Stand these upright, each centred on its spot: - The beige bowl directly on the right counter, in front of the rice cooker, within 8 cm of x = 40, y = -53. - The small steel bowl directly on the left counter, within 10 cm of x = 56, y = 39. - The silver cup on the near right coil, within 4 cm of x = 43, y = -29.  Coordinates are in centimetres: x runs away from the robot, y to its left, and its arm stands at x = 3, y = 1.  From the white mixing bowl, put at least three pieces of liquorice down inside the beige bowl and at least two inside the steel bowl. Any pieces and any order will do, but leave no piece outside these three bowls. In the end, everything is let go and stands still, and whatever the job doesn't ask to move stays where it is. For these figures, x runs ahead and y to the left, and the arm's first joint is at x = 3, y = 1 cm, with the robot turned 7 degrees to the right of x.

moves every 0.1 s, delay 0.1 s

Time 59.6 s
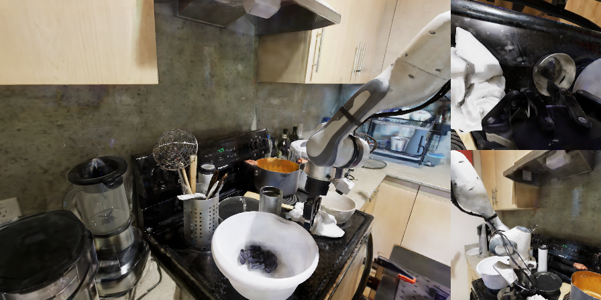C518 R576623414489598485442481420028e632476358

R500500498
hold
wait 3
R499509498
R498518499
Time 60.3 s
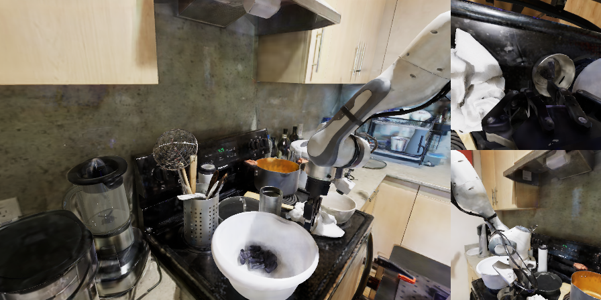C518 R576623413489598485442481421028e632476358

R496527500
R494534502
R494536503
R493534504
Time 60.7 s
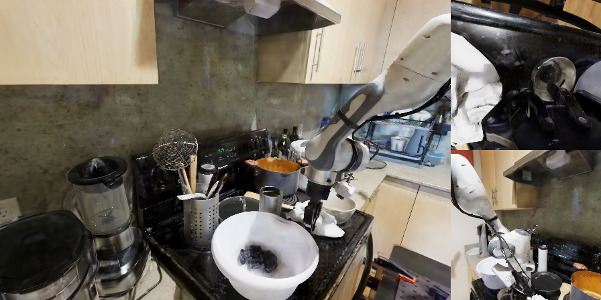C518 R576629411489598483442480421028e627477359

R493528507
R493523508
R494518509
R495515509
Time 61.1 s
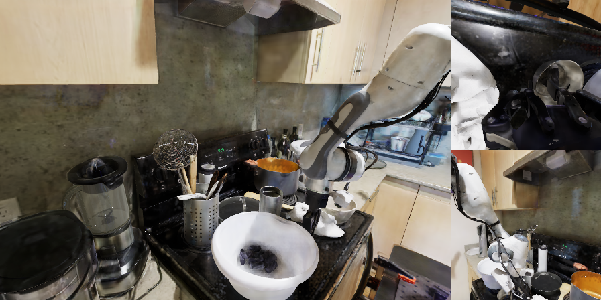C518 R575633410490598483442481421028e623479361

R496512509501500501472
R496510509501500502472
R496509509501500502475
R496508508501500502484
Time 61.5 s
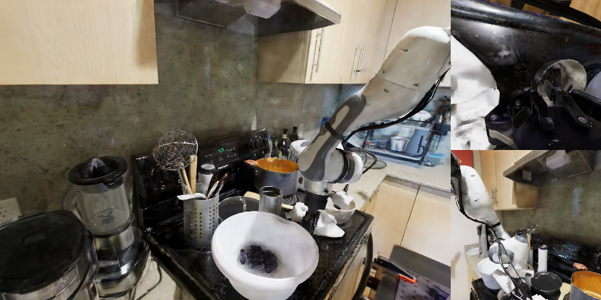C518 R576634411490598483442480421006e621480361

R496508507501500501492
R495508506
R495508506
R495508506
